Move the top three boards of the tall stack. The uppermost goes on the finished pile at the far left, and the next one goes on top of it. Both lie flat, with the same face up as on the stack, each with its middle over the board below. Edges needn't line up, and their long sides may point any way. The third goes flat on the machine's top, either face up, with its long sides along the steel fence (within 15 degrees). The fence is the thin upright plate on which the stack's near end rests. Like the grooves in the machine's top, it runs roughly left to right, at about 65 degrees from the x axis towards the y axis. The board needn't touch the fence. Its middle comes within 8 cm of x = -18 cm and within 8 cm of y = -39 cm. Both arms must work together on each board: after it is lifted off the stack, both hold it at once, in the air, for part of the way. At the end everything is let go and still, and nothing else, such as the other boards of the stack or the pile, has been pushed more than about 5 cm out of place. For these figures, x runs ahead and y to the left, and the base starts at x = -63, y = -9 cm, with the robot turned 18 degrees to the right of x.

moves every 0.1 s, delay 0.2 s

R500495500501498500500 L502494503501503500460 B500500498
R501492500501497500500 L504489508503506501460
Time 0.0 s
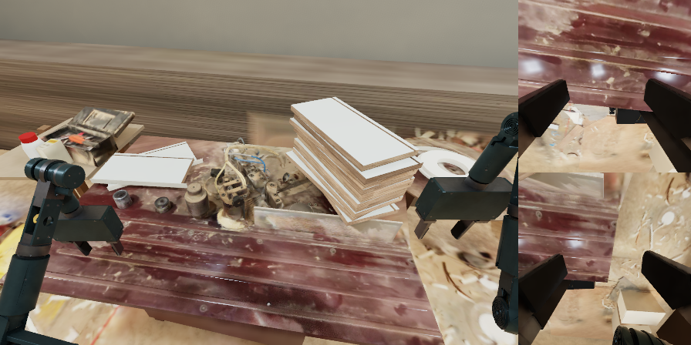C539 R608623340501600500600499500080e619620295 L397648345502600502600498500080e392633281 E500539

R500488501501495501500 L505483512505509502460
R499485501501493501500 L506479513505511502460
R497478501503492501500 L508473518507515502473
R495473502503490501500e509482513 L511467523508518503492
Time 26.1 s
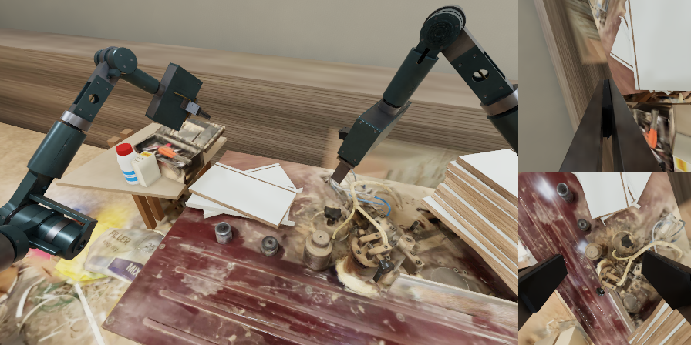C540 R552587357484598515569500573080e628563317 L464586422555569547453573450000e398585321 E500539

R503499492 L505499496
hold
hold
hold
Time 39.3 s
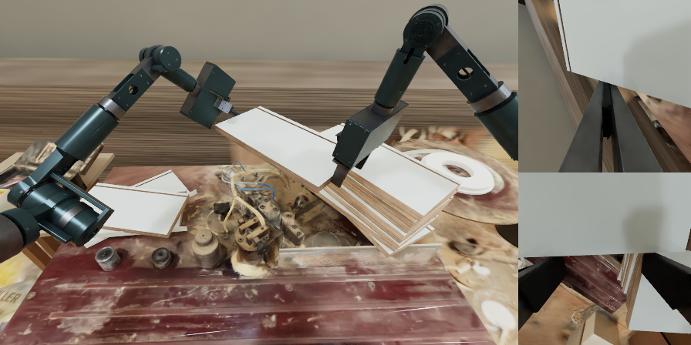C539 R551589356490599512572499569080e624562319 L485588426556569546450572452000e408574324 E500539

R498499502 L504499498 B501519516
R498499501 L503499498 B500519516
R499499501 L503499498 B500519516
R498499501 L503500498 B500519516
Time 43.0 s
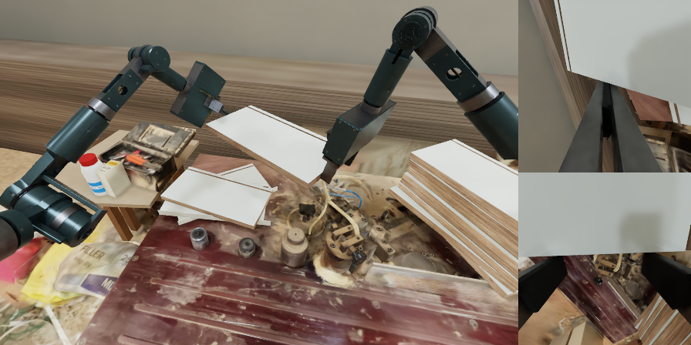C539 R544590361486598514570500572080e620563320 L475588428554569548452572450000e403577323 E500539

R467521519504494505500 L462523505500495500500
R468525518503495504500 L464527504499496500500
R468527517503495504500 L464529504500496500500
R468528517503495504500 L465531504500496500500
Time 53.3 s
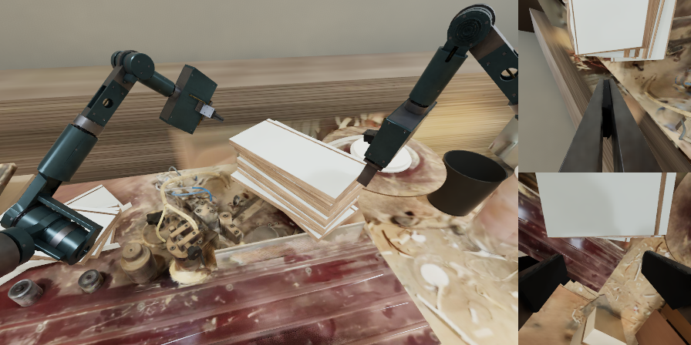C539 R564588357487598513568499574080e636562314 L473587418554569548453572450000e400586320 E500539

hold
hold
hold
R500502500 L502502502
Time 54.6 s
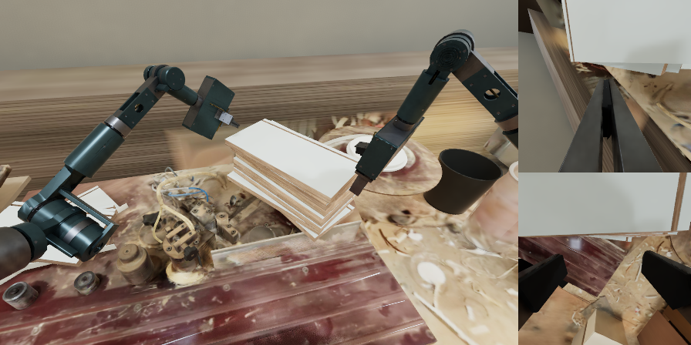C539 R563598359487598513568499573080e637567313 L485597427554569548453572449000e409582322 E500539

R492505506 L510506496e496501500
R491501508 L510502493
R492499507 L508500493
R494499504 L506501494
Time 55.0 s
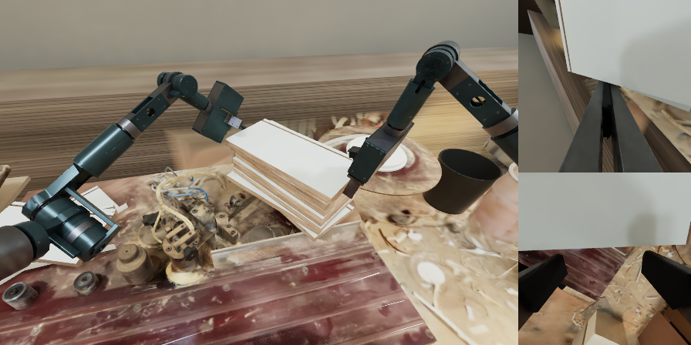C539 R561602361488598513568499573080e635569314 L490600427554569549453573450000e411581322 E500539

R496499503 L504501496
R498499502 L503501498e496499501
R498499501 L503501498
R498500501 L503500498
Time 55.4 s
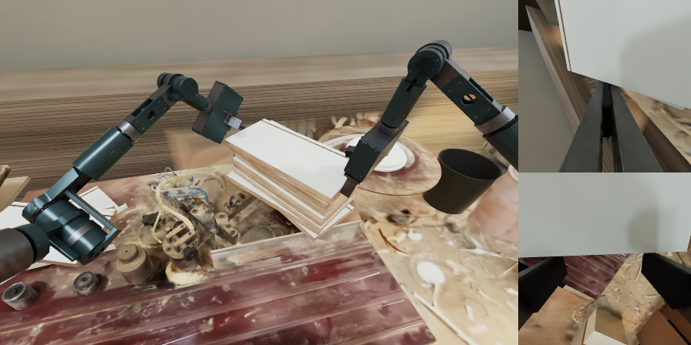C539 R560602362489599511568499574080e632568315 L489600427553569550453573450000e411582322 E500539

R498500502 L503500498
R498499501 L503501498
R498499501 L504500497
R498500501 L503500497
R498500501 L503501498
R498500502 L503501498
R498499502 L503500497
R498495501 L504497497
R498492501 L504493498
R498484502 L504485498
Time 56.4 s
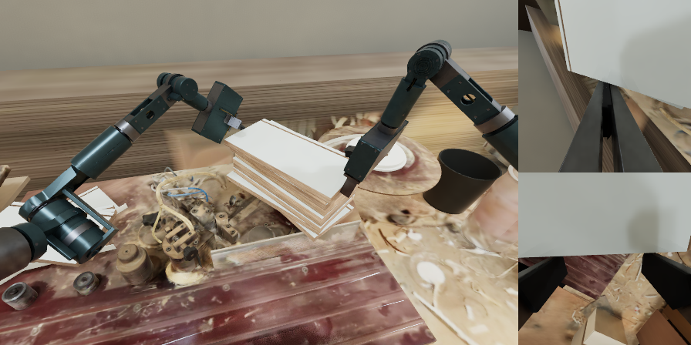C539 R560602362489599511568499574080e632568315 L489600427552569550453572449000e410581322 E500539

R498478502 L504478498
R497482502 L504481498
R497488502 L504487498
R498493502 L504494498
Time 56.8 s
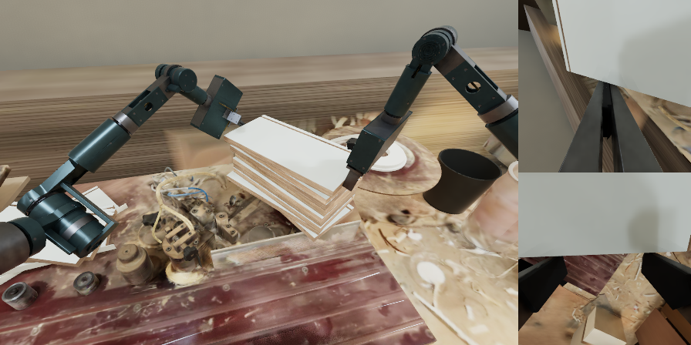C539 R560596362489599511567499574080e631565316 L489595427552570549453572448000e410578323 E500539

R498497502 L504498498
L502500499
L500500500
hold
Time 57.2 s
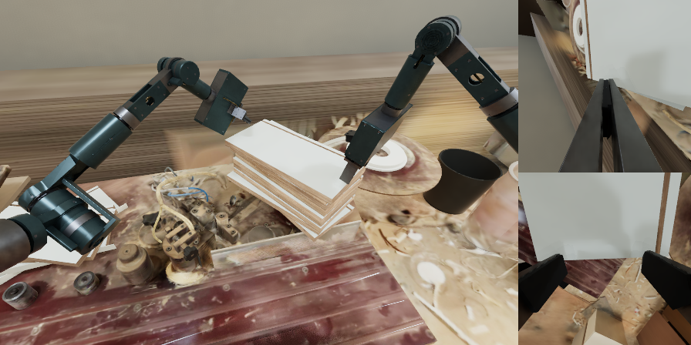C539 R558593363487598513568499574080e630564316 L493592425555569548453573450000e412577323 E500539

hold
R503501497 L498501502
R505502495 L496501503
R510503491 L491502506
R514505487 L488503510
R511508490 L490505508
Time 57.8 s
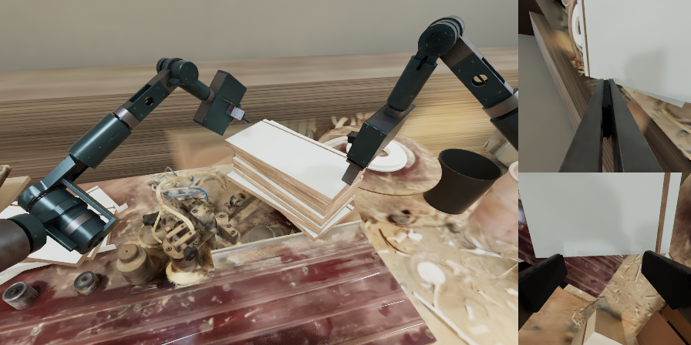C539 R559593362487598513568499574080e632564316 L492593426554569548453572450000e411576323 E500539

R507510494 L494508504
R502514499 L499513501
R497517503 L502518498
R495514504 L504515495
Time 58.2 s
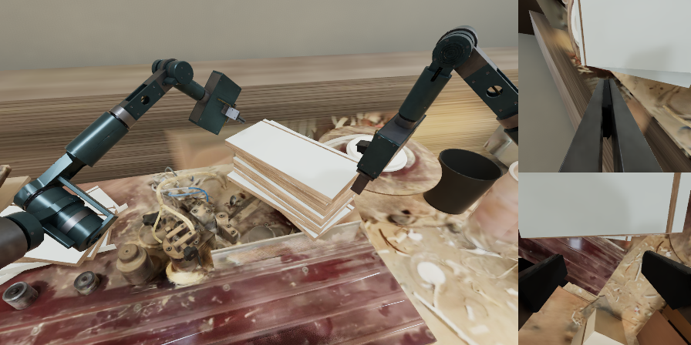C539 R563596358487598513568499574080e637567313 L488595428555569548453573450000e410576323 E500539

R495510504 L506510494
R493504506 L508505493
R490499508 L510502491e496504499
R491498507 L509501492e495502500
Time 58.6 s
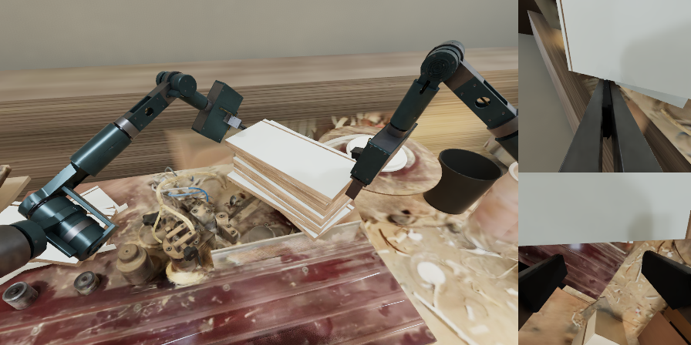C539 R562602360488598513568499573080e636569313 L490600427554569548453573450000e410580322 E500539

R494499505 L506501494
R496500503 L505501495
R497500502 L504501497
R498499502 L504501498
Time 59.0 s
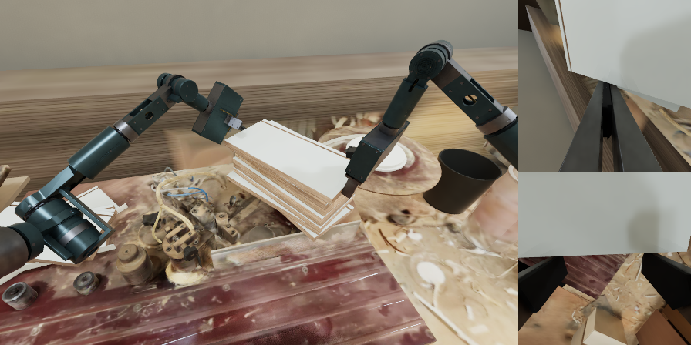C539 R560602361489599511567499574080e633569315 L489600426552569550454573449000e408581322 E500539

R498499501 L505500497
R498500502 L504500497
R498500502 L504501497
R498499501 L505501497
R498499502 L504500497
R498496502 L504497497
R498492502 L504494497
R497491502 L505492497
R497490502 L505491497
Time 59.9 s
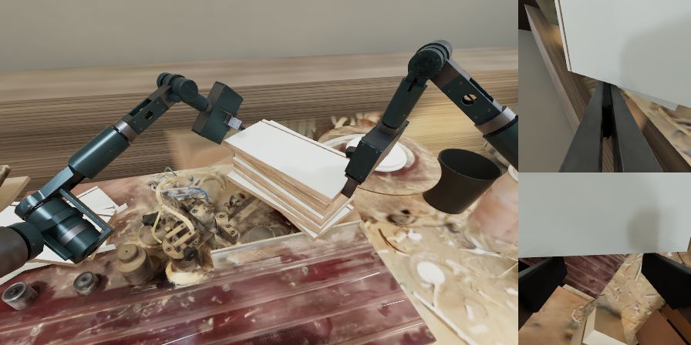C539 R560602361489599510567499574080e632568315 L489600426552569550453572449000e408581322 E500539

R498494502 L505494497
R498497502 L505497498
R498498502 L505499498
R497498502 L505499497
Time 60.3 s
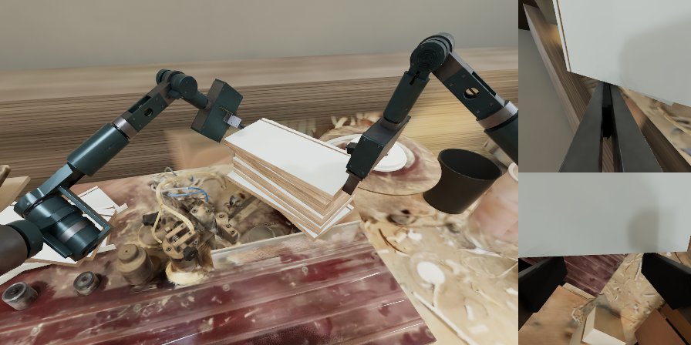C539 R560599361490599510567499574080e632567315 L489599426552570550453572448000e408580323 E500539

R497498502 L505499497
R498499502 L505499497
R498499502 L504498497
R498498501 L504499498
R497498501 L505499498
R497498502 L505499497
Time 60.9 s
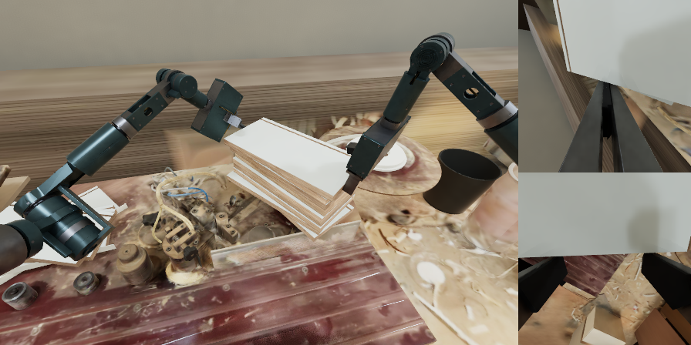C539 R560599361490599510567499575080e632567315 L489598426552570550453572448000e408580323 E500539

R498499502 L504499497
R498499502 L505499497
R498498502 L505499498
R498498502 L504499498
R497499502 L504499497
R497499502 L505499497
R498498502 L505499498
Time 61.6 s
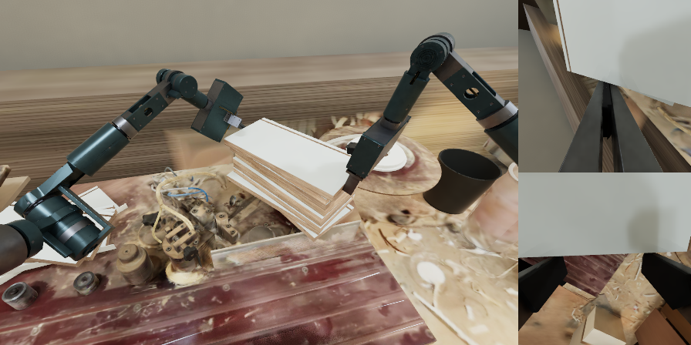C539 R560599361490599510567499574080e632567315 L489598426552570550453572448000e408580323 E500539

R498498502 L504498498
R497498502 L504499497
R498499502 L505499497
R498499502 L505499497
R498498502 L505498497
R498496501500500501500 L504496498
R497494501 L504495498
R498490502 L505490498
R498486502 L504486498
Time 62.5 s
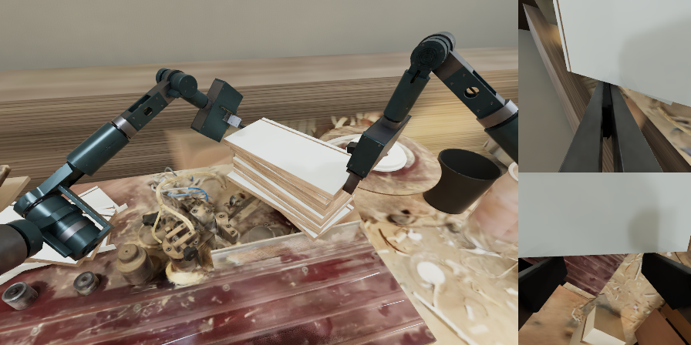C539 R560599361490599510567500575080e632566316 L489598426552570550453571448000e408579323 E500539

R498488502 L504488498
R498492502 L504492498
R498495501 L505496497
R497498501 L505498498
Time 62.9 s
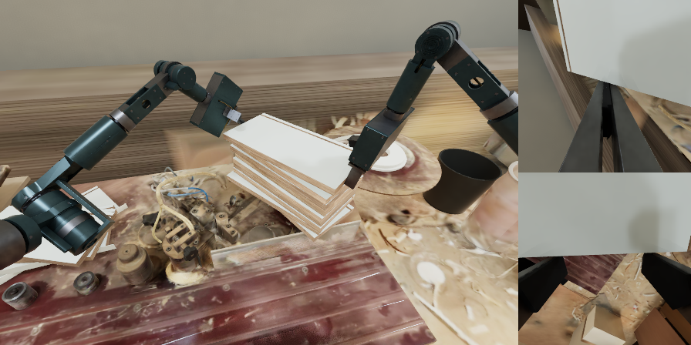C539 R560594362489599510567500575080e631564316 L489594426552570549453572448000e408577323 E500539

R497499502 L504499498
R498499502 L504499497
R498499501 L504499497
R498498501 L505499498
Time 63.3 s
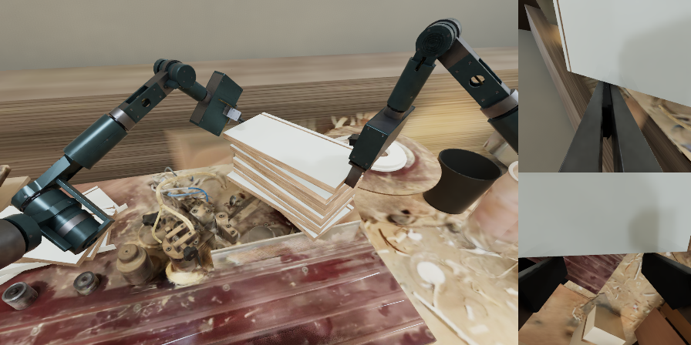C539 R560594362489599510567500575080e631564316 L489593426552570550453572448000e409577323 E500539

R498498502 L505499498
R498499502 L504499497
R498499501 L504499497
R497498502 L504499498
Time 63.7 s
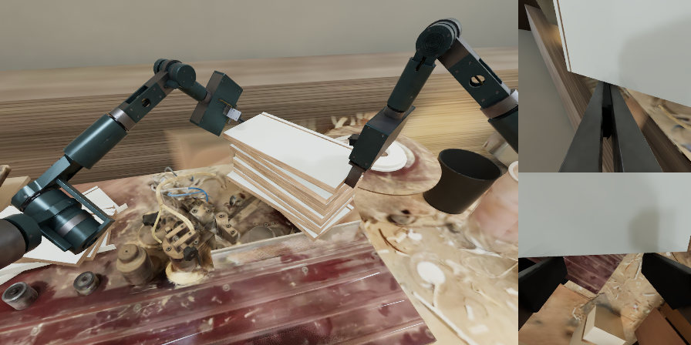C539 R560594361489599510567500575080e631564316 L489593426552570550453572448000e409577323 E500539

R497498502 L505499498
R498499501 L505499498
R498499501 L504499497
R498499502 L504499497 B495498504
R498498502 L505499498 B490497507
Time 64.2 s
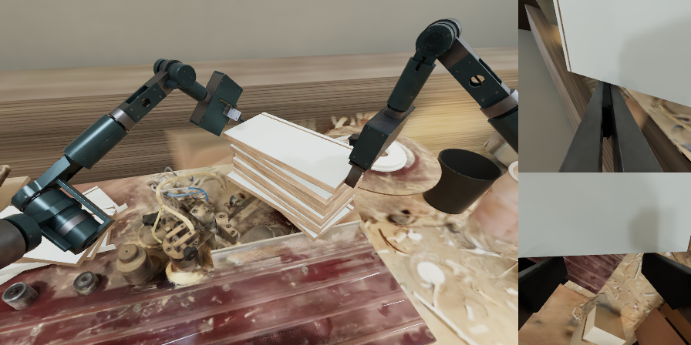C539 R560594361489599510567500575080e631564316 L489593426552570550453572448000e409577323 E500539

R498498501 L504499498 B485496510
R498499502 L504499497 B482496512
R497499502 L505499497 B481496512
R498499501 L504499498 B481497513
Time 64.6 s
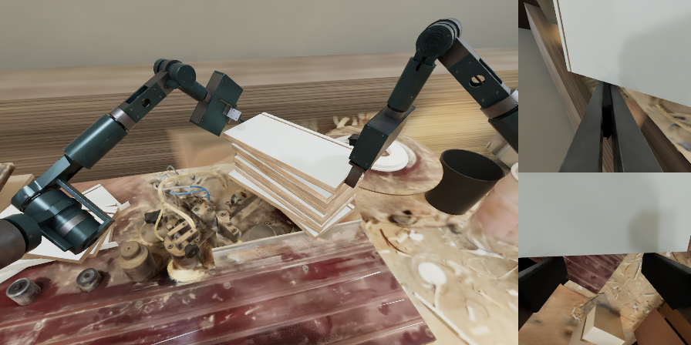C539 R560594362489599510567500575080e631564316 L489593426552570550453572448000e409577323 E500539

R498498501 L504499498 B481497513
R498498502 L505499497 B481497513
R498499502 L505499497 B481497513
R497499501 L504499498 B481497513
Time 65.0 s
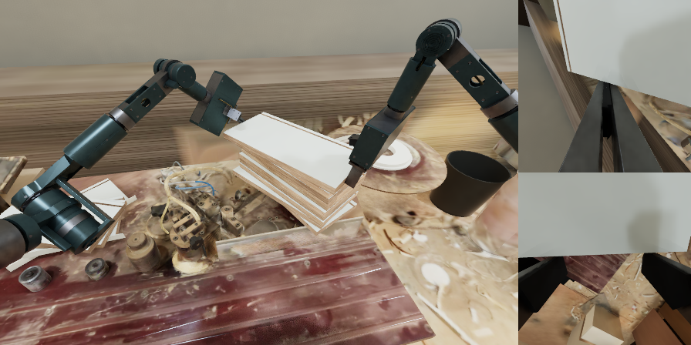C539 R560594361489599510567500575080e631564316 L489593426552570550453572448000e409577323 E500539

R498499501 L504499498 B481497513
R498499502 L505499497 B481497512
R498499502 L504499497 B481497513
R498498501 L504499498 B481497513
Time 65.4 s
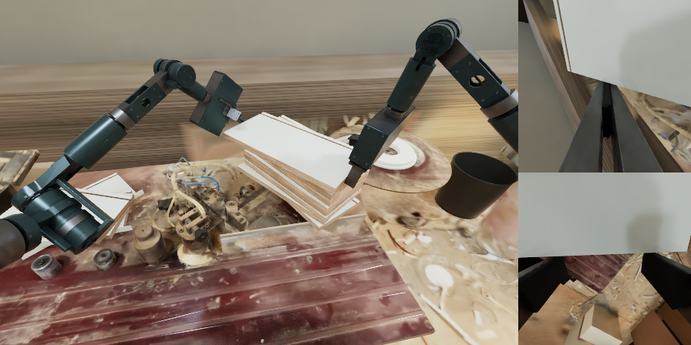C539 R560594361489599510567500575080e631564316 L489593426552570550453572448000e409577323 E500539

R498498501 L504499498 B481497513
R497499502 L504499498 B481497513
R497499502 L505499497 B481497513
R498499501 L505499497 B485498509
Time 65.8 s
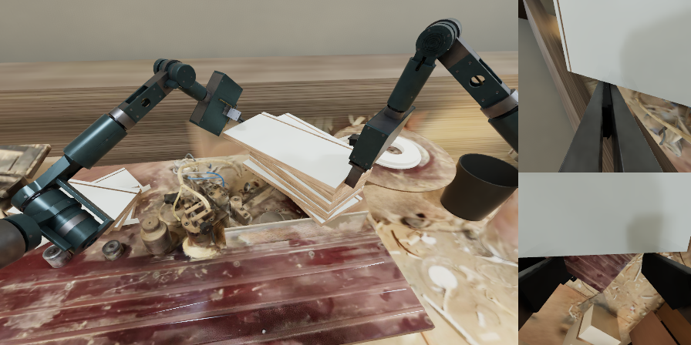C539 R560594361489599510567500575080e631564316 L489593426552570550453572448000e409577323 E500539

R498498501 L504499498 B490499505
R498498502 L504499498 B495500503
R498499502 L505499497
R498499502 L505499497
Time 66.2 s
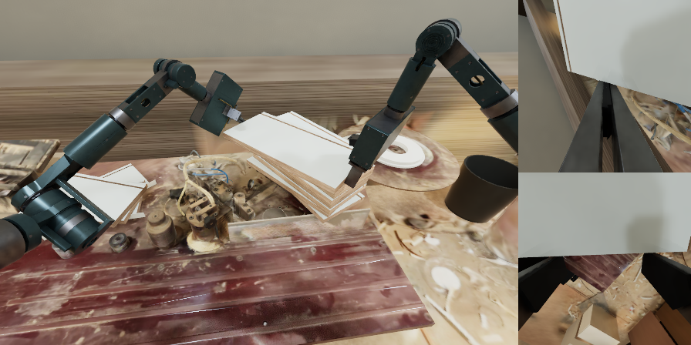C539 R560594361489599510567500575080e631564316 L489593426552570550453572448000e409577323 E500539

R498499502 L504499498
R499498500501499501500 L503498494500500500500
R500498498501498501500 L503499489499499500500
R503499494501496501500 L501499480497496501500
R505499491501493501500 L499499472496494503500
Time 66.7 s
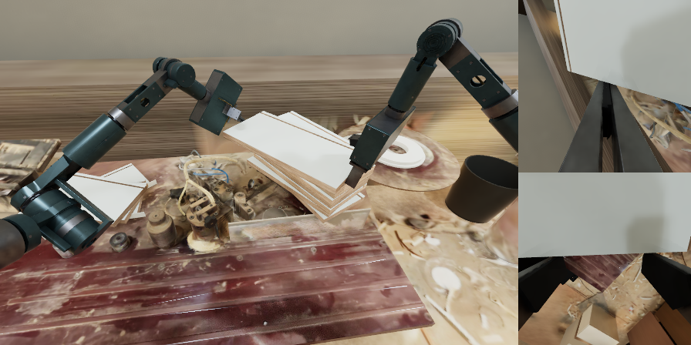C539 R561594361489599510566500575080e631564316 L489592425551570550454572448000e408577323 E500539

R507498488500491501500 L497499462495493504500
R509498485500490500500 L496499455494491504500
R510498484501489500500 L496498453494490504500
R510498484501488501500 L497498451493490503500
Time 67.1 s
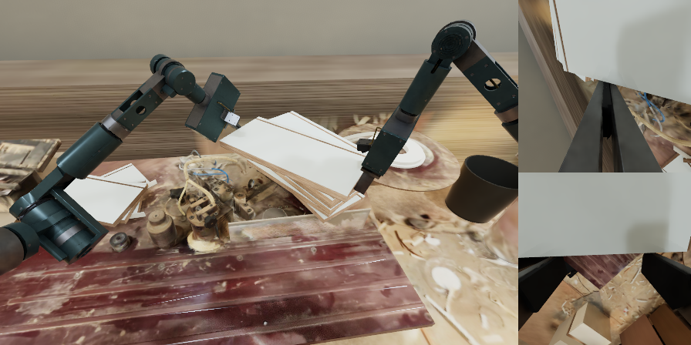C539 R564594356488599508558500582080e636565314 L486592412541576550456565438000e406582322 E500539

R509498484501489501500 L498498451493491503500
R508498484501489501500 L497498451493490503500
R508498485501488501500 L499498450493490502500
R508499486500488500500 L499498451493490502500
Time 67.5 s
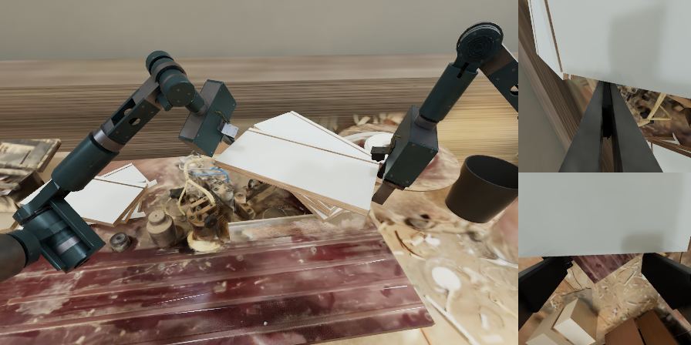C539 R569593349486599507543500590080e642566311 L482591391527584548464555424000e406585321 E500539

R507499486500488500500 L500498451492490502500
R506498486501488501500 L501498451492490501500
R505499486501488501500 L501498451493490501500e512500499
R504500486500488501500 L501499451492490500500e512499499
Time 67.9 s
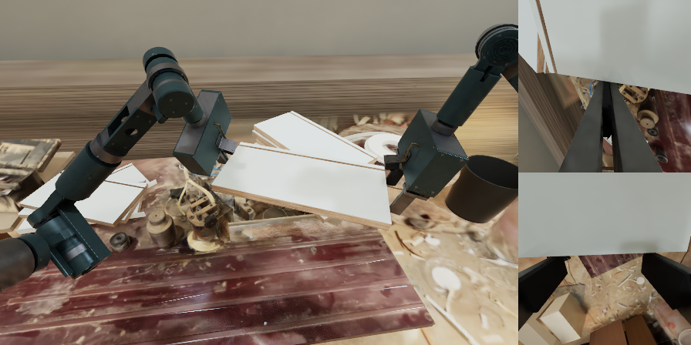C539 R572593342485599504528500596080e647566308 L480591369516590541476544413000e412586321 E500539

R503506488500489501500 L500505457493491500500
R503511491501490500500 L502511461493492500500
R501519493501491500500 L503520468493493500500
R500526495500493501500 L504525475494495500500e497513495
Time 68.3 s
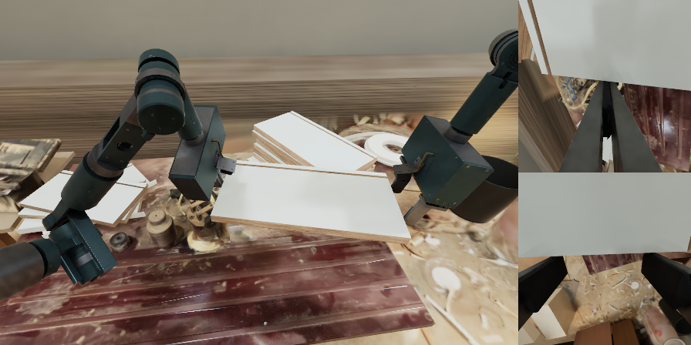C539 R574594336484599502512500599080e650568305 L479592349509594532489533406000e417588319 E500539

R500535498500494501500 L503535482494496500500e487516495
R499542501500495500500 L501541489495496500500
R499545501500496500500 L501545492495497499500
R498546502500496500500 L502547494495498499500
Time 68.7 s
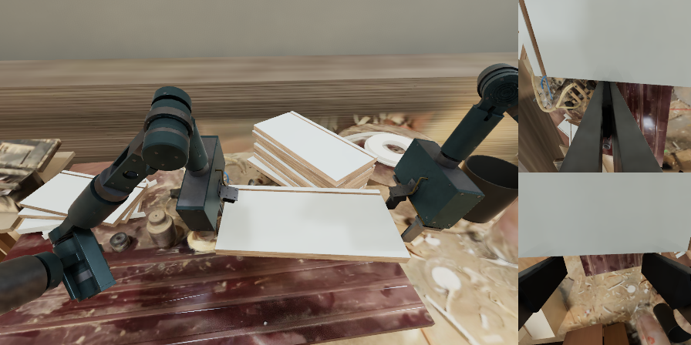C539 R575607335484599501504500600080e654574301 L479605339505597524496524403000e417596316 E500539

R498546502499496500500 L502547495495498500500
R498545502499497501500e505514490 L502546495495497500500
R498545501500497501500e505513490 L502545495495498499500
R498544501500497500500 L502545495496498499500
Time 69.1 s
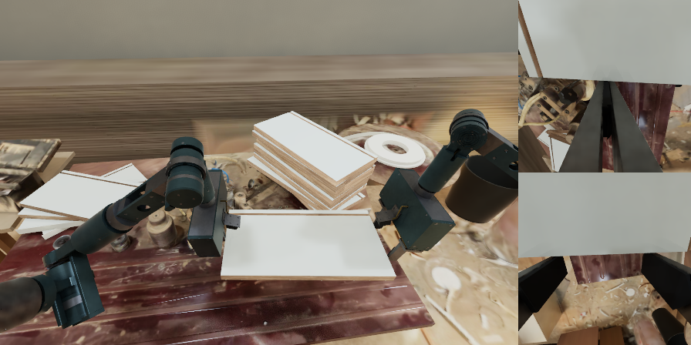C539 R575627337485599500500500600080e655582296 L479625337504598517500517402000e411607310 E500539

R497543500 L502543496497499500500e498527478
R497541499 L502541497e501527476
R497537499 L504539496
R497534498 L503535497
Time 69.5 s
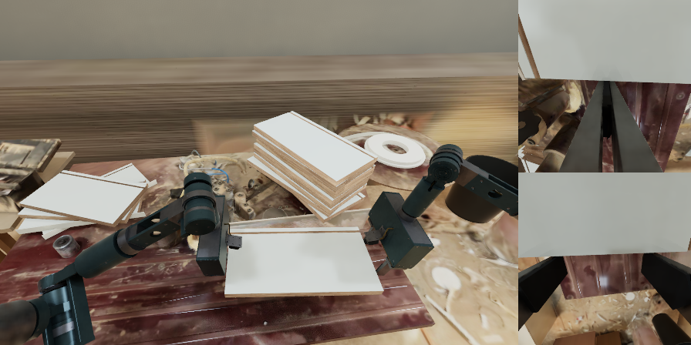C539 R575646338485599500498500600080e656588293 L479644336504599513502513401000e408616303 E500539

R497530498 L502531498
R497527498 L502528498e505519478
R496521499 L502522499e510519477
R497517498 L504517497
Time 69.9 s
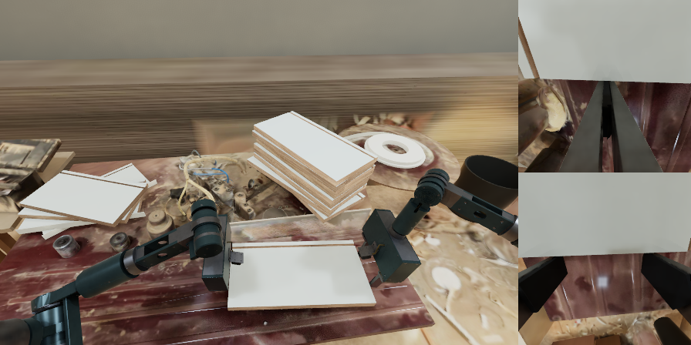C539 R575661338485599500497500600080e656594290 L479659336504599513503513401000e405623297 E500539

R497510499 L503510498
R497506499 L503506499
R497502500 L503503500e508506491
R497500500 L503500499e508506492
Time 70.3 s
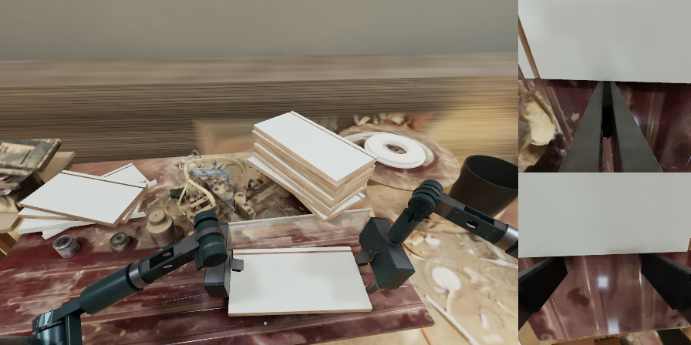C539 R575667337485599499497500600080e655596289 L479666335504599512503512401000e407628291 E500539

R497499500 L504499498
R497499500 L503499500
R497499500 L503499500
R497499500 L503499500
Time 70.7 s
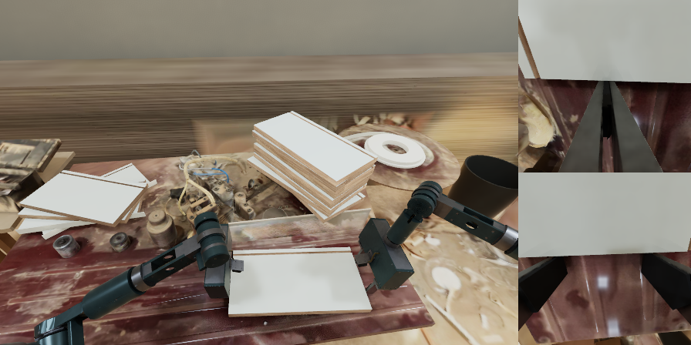C539 R575668338485599499497500600080e655596288 L479667335504599512503512401000e408629289 E500539

R497499500 L503499499
R497499500 L503499499
R502498500 L498499500
R507497501 L493498500
R509493501 L491493499
R510490500 L490490499e502505493
R509480501 L492480500e508502496
R509471501 L493472499
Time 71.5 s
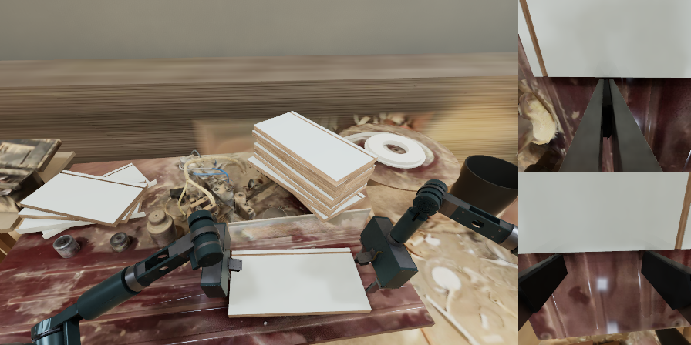C539 R576665337483598500496500600080e657595288 L478664335506599513502512401000e407630289 E500539

R509464502 L492463501500499499540
R510459502 L490458501500499500540
R510459502 L492459501500500500540
R510461502 L492461501500500499540
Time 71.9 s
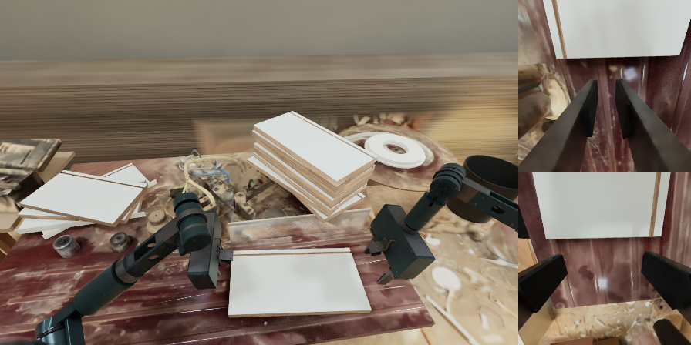C539 R580652337483598499495500600080e660589288 L473651335506599511502511401029e410628290 E500539

R507473502 L495473501501500499526
R504484502 L498484501501500500505
R502492501 L499493500e497494507
R500498500 L500498501e495496505
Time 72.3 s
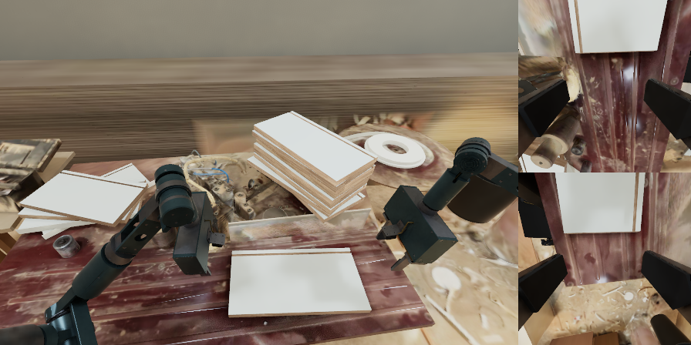C539 R583638338483598500495499600080e663583288 L470637335506599512502512401080e413624295 E500539

hold
hold
hold
hold
